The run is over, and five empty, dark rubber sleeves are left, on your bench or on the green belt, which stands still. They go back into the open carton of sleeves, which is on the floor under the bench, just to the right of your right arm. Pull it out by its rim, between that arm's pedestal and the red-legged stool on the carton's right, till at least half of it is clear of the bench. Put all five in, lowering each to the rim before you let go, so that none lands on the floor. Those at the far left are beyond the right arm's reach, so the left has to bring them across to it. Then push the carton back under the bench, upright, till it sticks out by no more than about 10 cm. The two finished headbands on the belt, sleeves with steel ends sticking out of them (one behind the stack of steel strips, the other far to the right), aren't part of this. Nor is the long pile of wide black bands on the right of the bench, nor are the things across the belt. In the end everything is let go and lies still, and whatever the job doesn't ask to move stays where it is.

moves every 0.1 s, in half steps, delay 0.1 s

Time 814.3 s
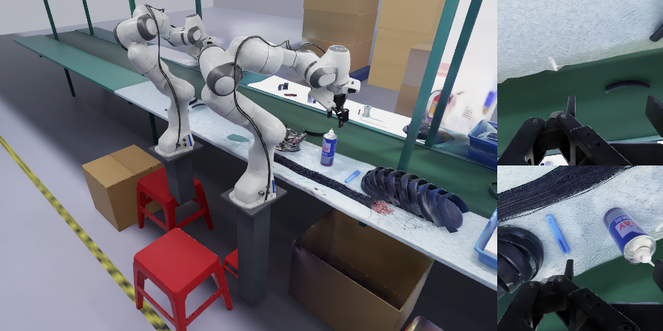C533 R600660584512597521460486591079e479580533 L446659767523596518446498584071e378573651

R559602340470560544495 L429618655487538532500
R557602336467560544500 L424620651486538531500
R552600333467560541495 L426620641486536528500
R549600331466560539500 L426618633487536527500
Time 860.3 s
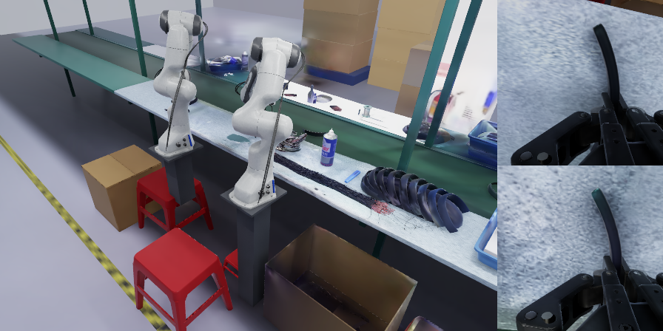C533 R519731706499600500416500555008e532589617 L390731770500600500416500554008e418575705

R500498497500500500492 L503500497499500499493
L501500499499500499493
R500480497 L501482499
R500462497 L503466497
R503414494 L513430499
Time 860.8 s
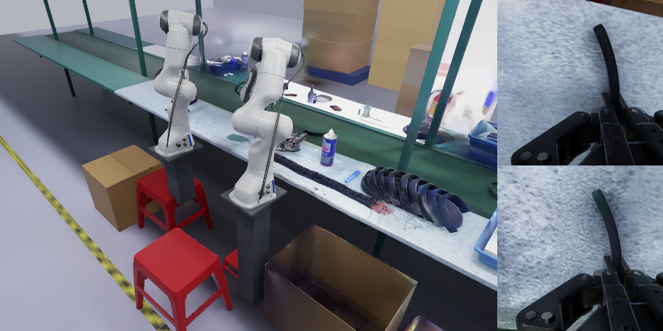C533 R519730706499600500416500555008e531589616 L389730770500600500416500555008e417575704

R503368489 L528398500
R521336459496504504492 L585402503
R541320434494506506492 L637422502501494493493
R571340393493514510492 L677466497501494493493
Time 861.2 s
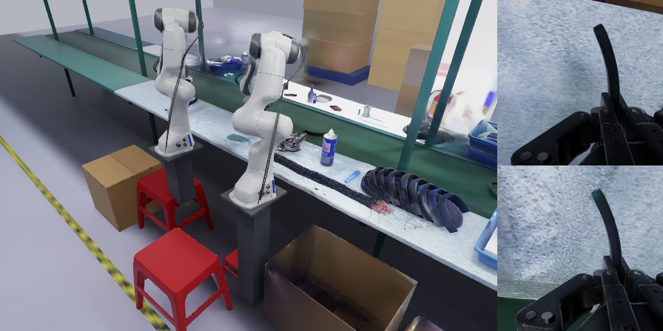C533 R521715708500600501418499557008e530582609 L392719774497600499417498556008e413570696

R591368362491522514492 L692502492
R601394341490526518492 L694524485
R603408334490528518492 L691534483497496503493
R600412334491528517492 L681534481500496506493
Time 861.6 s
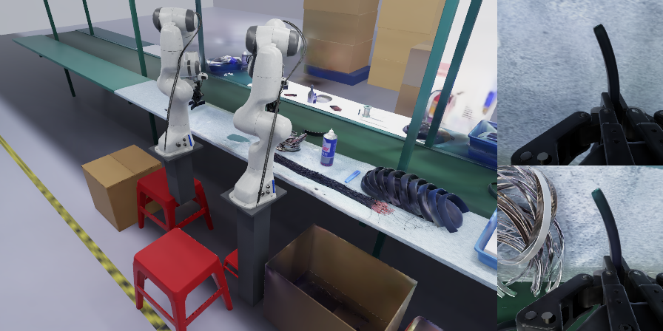C533 R535695694493600498427496568008e526572591 L421717773501600499417502556008e415569691

R596414338493528518492 L677530482503496506493
R591414339493528518492 L674524474504494504493
R588416342491528520492 L673518467504494504493
R584420343491530520492 L669512451504494504493
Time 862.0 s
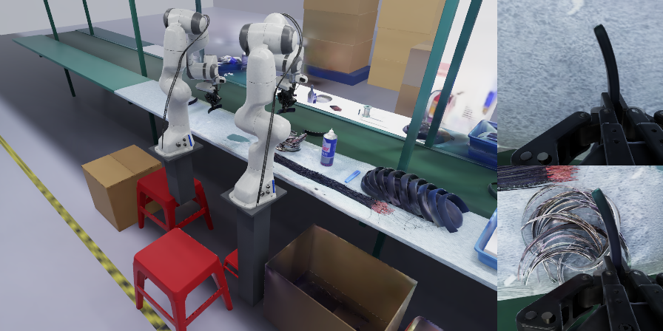C533 R554682672486599494440496580008e520566575 L449721768500600497418502558008e426571692

R581424346493530521492 L666506440506494503493
R579430349496530521492 L660500423504492501493
R578436352497530520492 L655494412504492501493
R576442352503528517492 L645488399504492501493
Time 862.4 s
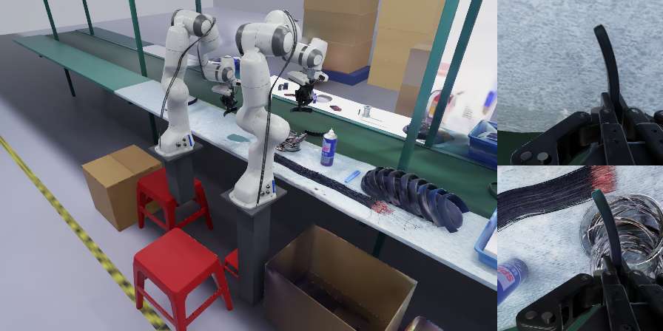C533 R571671650477597492456497590008e516565565 L475722757499600498418501557008e434572689

R577448350506526514492 L638482389504492501493
R574462345510526513492 L626476378504494501493
R571472339510526510492 L619468370503494500493
R562494332511526509492 L610460361503494500493
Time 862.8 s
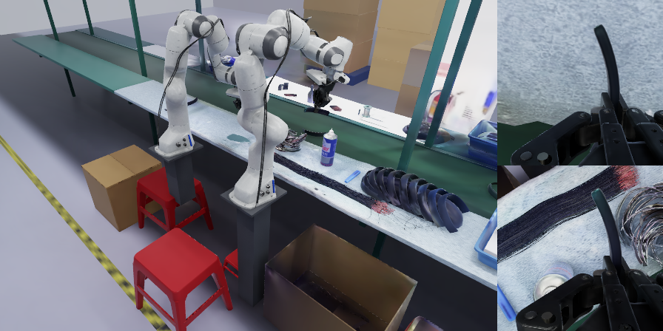C533 R586664628471596498474494596008e514565559 L497720740500600499417501556008e438572683

R552510328511524509492 L600454353501494501493
R536528326510522510492 L588466353501494501493
R525538326510520510492 L581478358501494501493
R514546329511524506492 L556514391501494501493
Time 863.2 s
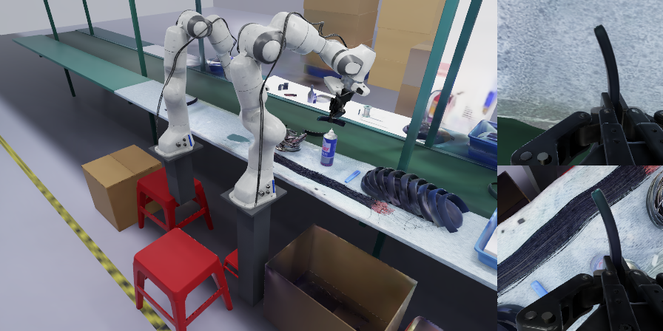C533 R598665601468594507490489599008e512565554 L514716718501600499417501556008e438572677

R509552330511526500492 L537544424503494503493
R506560333513530496492 L519562462503494503493
R501564336514534492492 L514572486503494500493
R497568337514534492492 L514562497504494499493
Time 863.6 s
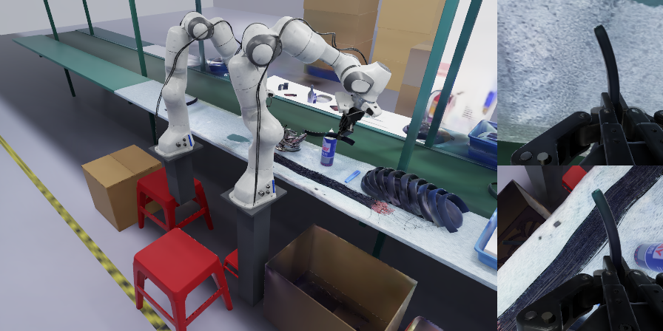C533 R602673574468593516508486599008e512566552 L519721706499600498417500556008e442573675

R494570340514532492492 L513548501504496499493
R494572340514530492492 L514534503
R495578342513530493492 L514526503
R497586343513530496492 L513516504503498494493
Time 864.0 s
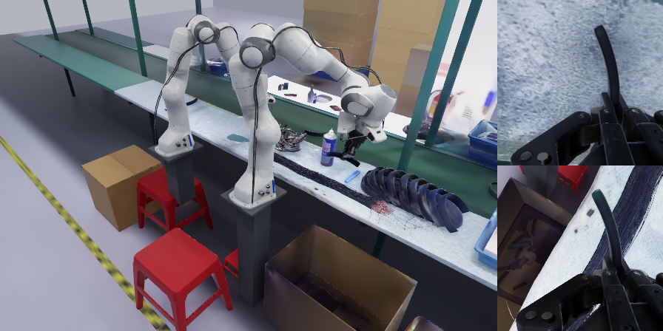C533 R602683548476593528528479594008e513566549 L519728705498600499416499555008e449576674

R498594347514530497492 L511510503503498494493
R502606354518532499492 L510504504
R508616354517532500492 L508502503
R511632360517534503492 L508502503
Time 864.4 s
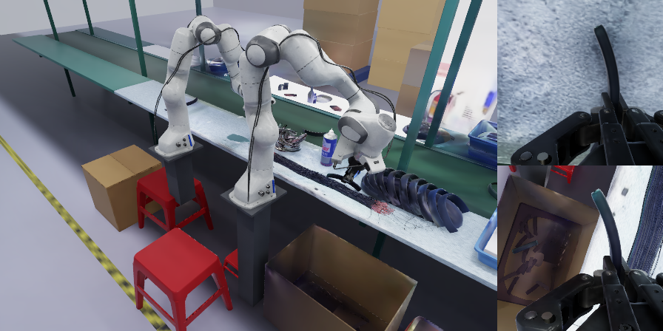C533 R600696525484591539544471585008e525567548 L519730705498600499416499554008e450577675

R512648364516534504492 L508502503
R512668378513528504492 L506500500500500497540
R509682390511522503492 L503500500501500499540
R507694414508514497492 L500500500500500500540
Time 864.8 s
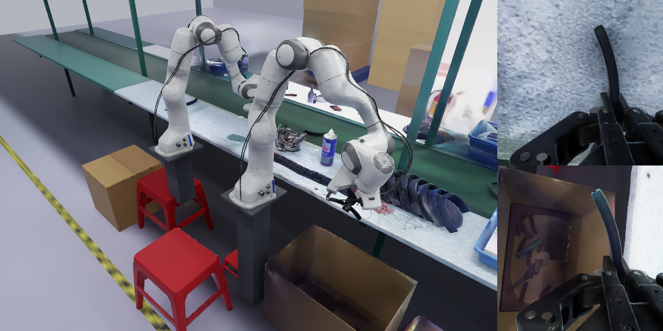C533 R600714506492588547561466572008e552575546 L520730706500600499416500554014e451577675

R510698431506508494492 L500500500500500500537
R510702448504506490492 L499500499500500500529
R512702460501504487492 L499500499500500500520
R513702473503504486492 L499500499500500500512
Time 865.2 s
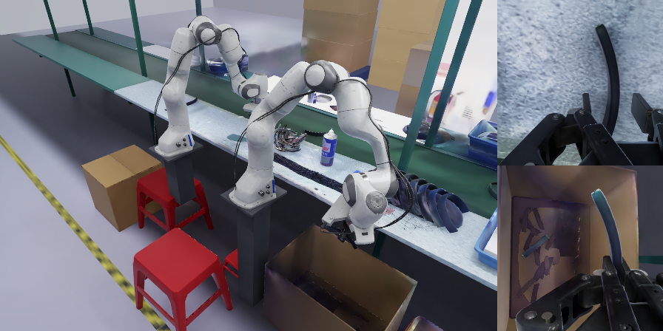C533 R599742496496587549565465567008e574594537 L520730706500600500416500554049e451577675

R511702483501506484492
R511700494501506484492
R511700503501506484492
R511700511501508484492
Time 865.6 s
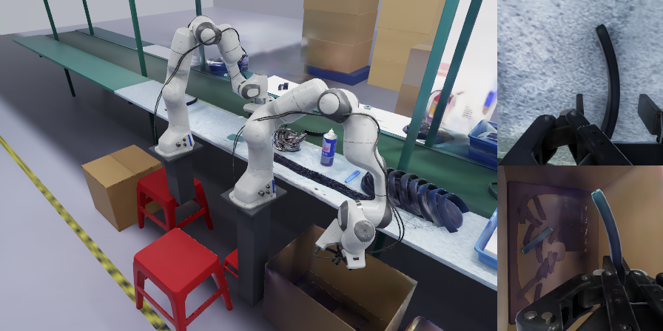C533 R598771494500587549566463565008e584615527 L520730706500600500416500554057e451577675

R513700516500508483492
R511680514500508483492
R513662513500506486492
R513628507500506486492
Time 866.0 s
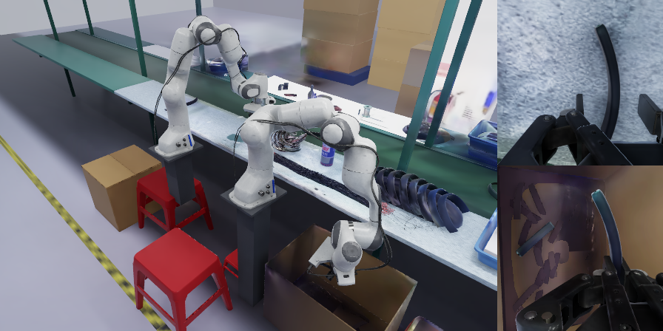C533 R597798498504587549567461563008e586635520 L520730706500600500416500554057e451577675

R517602503500506486492
R518574502500506486492
R518554499499506487492
R517540500499504487492
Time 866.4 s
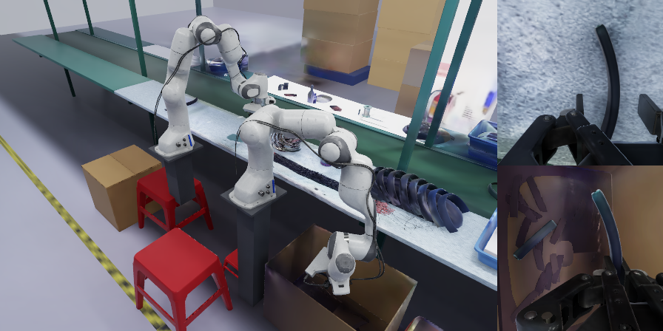C533 R597812499506587549567460563008e586649517 L520730705500600500416500554057e451577675

R516532501500504489492
R513522501500504489492
R511516500499504490492
R511510500500504492492
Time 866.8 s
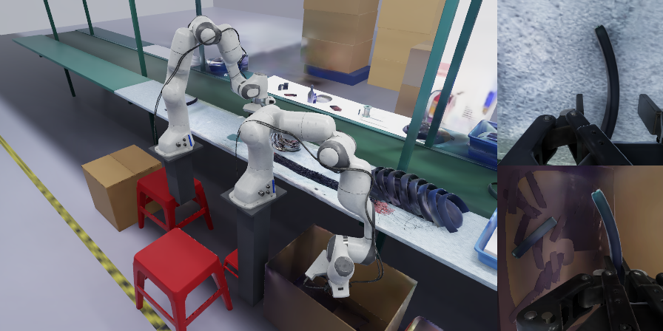C533 R597816499507587548567459563008e585653516 L520730705500600500416500554057e451577675

R510506501500504492492
R510508504501504490540
R507512504500504492540
R506510503500504492540
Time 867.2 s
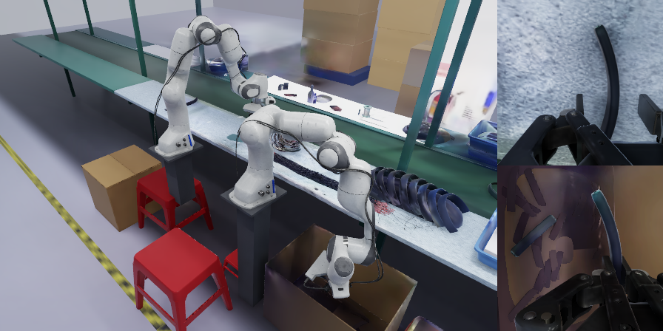C533 R598817499509587548566459562015e585653516 L520730705500600500416500554057e451577675

R504508501500502494540
R507506501500502494540
R507506501500502494531
R506504503500502494521
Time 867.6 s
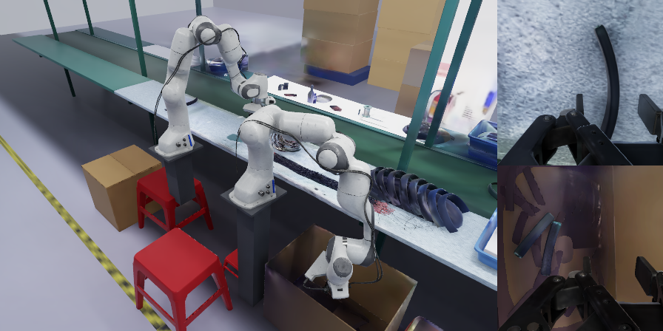C533 R598817499510587548566458562053e584654516 L520730705500600500416500554057e451577675

R503504503500502494512
hold
hold
hold
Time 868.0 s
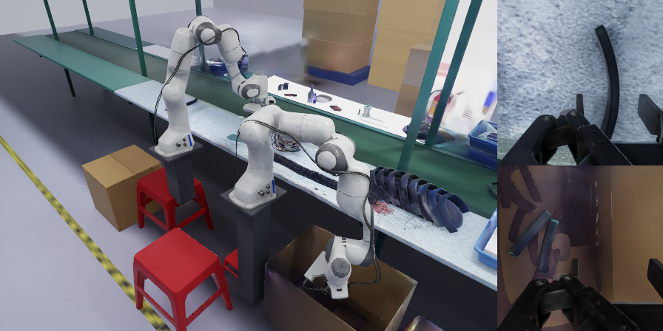C533 R599818499512587548566457561070e584654515 L520730705500600500416500554057e451577675

hold
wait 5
R500480497 L500480500
R500462494500498503500 L500462500
R501412487501496504500 L490418516500500500512
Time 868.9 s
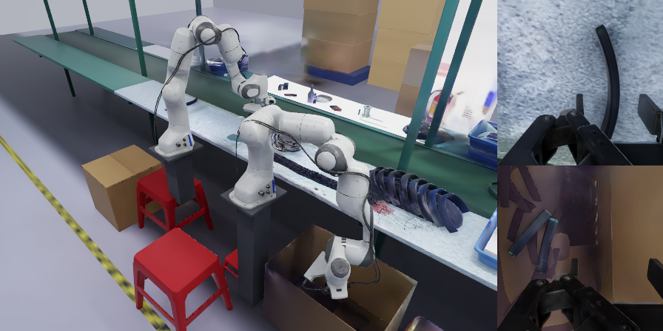C533 R599818499513587548566456561070e584653514 L521729705500600500416501554057e449577675

R497366483501494507500 L477380531500500503512
R494320483503492511500 L447378575499498504512
R492290489506492514500 L422390611
R490274499507494516500 L396424640499496504500
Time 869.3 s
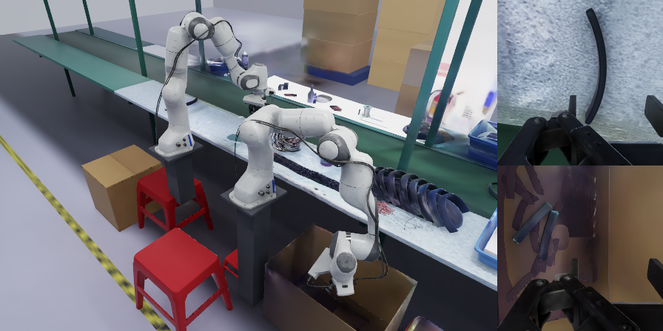C533 R601804493511588546564458565070e584642516 L520716712502600500416502554070e440572676

R486270508507496516500 L383454655
R480272520508496517500 L378472658499502507500
R477276528508496517500 L379480654499502507500
R477280539508496517500 L379482648499502507500
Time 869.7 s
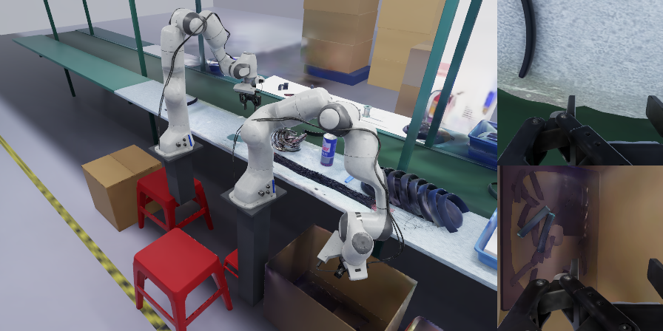C533 R603775489505588547562460568070e583619523 L505708735503600500414503551071e430569680

R479284547507496516500 L380480647499504507500
R480286562507496516500 L379478645499504507500
R478290572507496516500 L378476646499502507500
R478296589504492516500 L375478646497502506500
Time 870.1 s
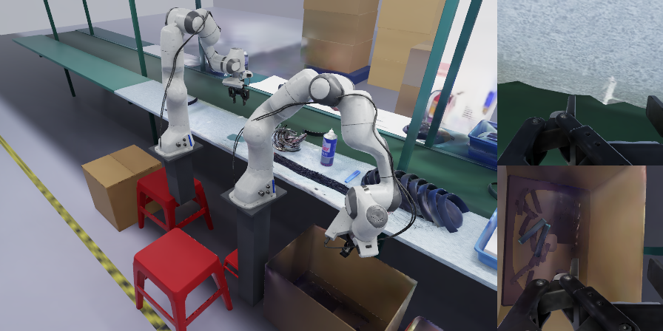C533 R604745492499587548561462570070e575597532 L487707757503600501414502551071e426569684

R478302600501488513500 L372482644497502506500
R480312619494480508500 L369488641496502507500
R477320633490472504500 L368492639496502507500
R474336650489468503500 L365494637494502506500
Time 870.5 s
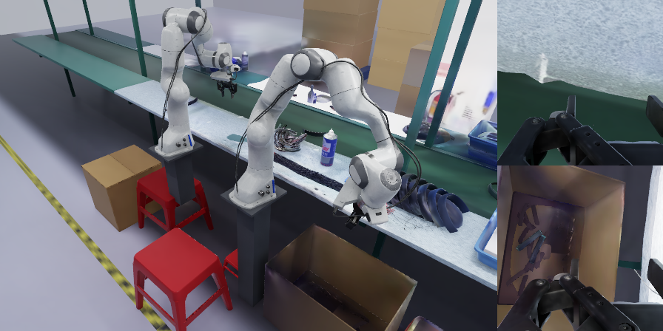C533 R605718502490588546555466577070e558579543 L467704777503600502414502551071e424570689

R472346663487466501500 L361496635494502506500
R469364671487466501500 L357496631494502506500
R468378675487468501500 L352498627493502507500
R467394677489468503500 L351498622493502507500
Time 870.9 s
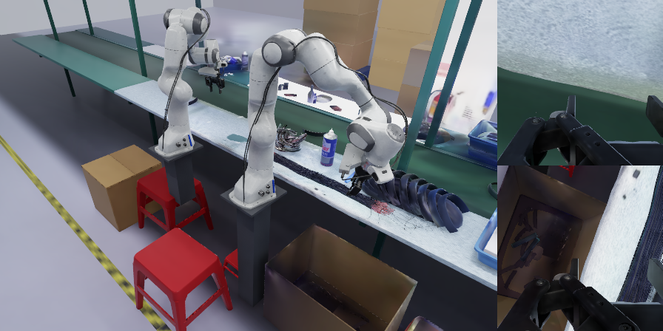C533 R606697525482591537537471588070e533568550 L446702796503600502413501550071e425572696

R465406672487470504500 L348500619494502506500
R464416668484468507500 L351502611493502504500
R462422664483468508500 L355504604493502504500
R461426662482464510500 L386504581493502504500
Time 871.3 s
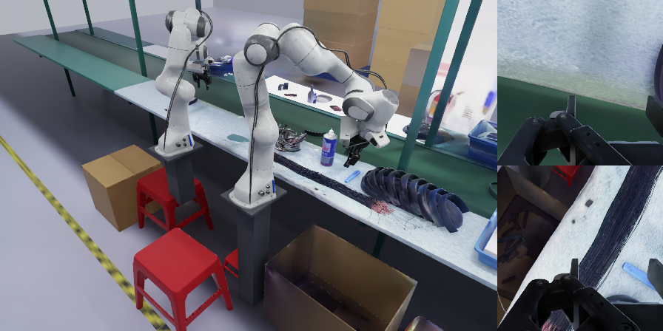C533 R605683553477593530519475595070e515566552 L422701812502600503413500549071e425577706

R460428658483464511500 L418506565493502504500
R458432654482464510500 L460508539492504503500
R461432651482464510500 L487506524493504501500
R460436653483470506500 L500506514492504500500
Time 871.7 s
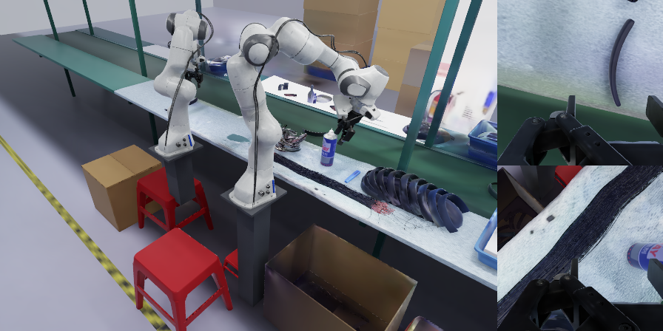C533 R601673581470594518498480598070e510566553 L409701820500600503413499549071e424581713

R455440657486474503500 L503504508492502500500
R444450657489476500500 L499502507492502500500
R433456657487476499500 L497502506494502500500
R420474652487474499500 L497502506
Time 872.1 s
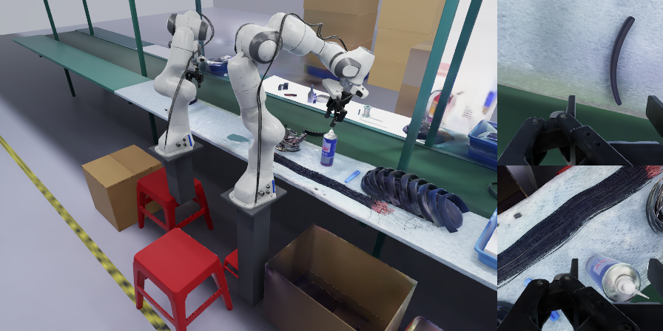C533 R595665607469595508480485597070e510565555 L410702821500600501413499549071e425582714

R409488649486474500500 L497504503
R403510644486474500500
R403528641486476500500
R406544641490476496500
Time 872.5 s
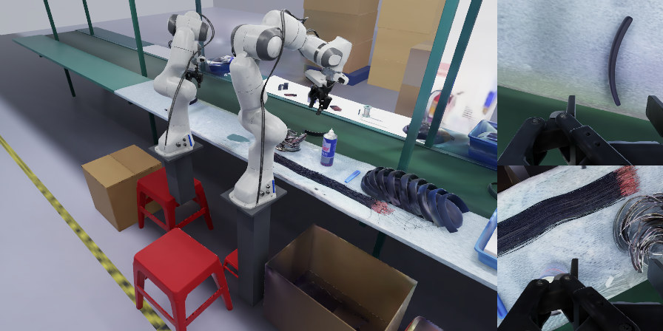C533 R580664631472596499462490592070e510565558 L409702822500600500413500550071e425583715

R407554642496474493500
R406560641501474490500
R405564640504472487500
R403568635506472486500
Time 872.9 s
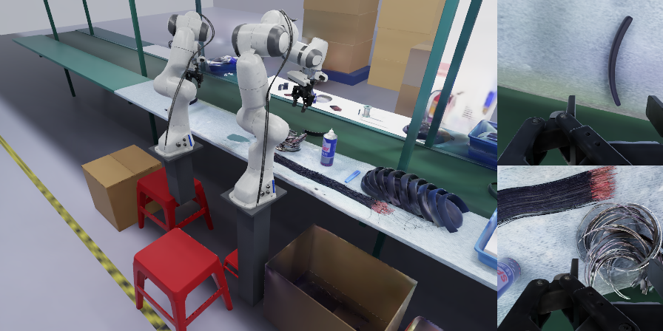C533 R565672653477597495446492584070e513565564 L409702822500600500413500550071e425583716

R402570634506472486500
R403574632504474484500
R406578632503472483500
R407582634503472483500
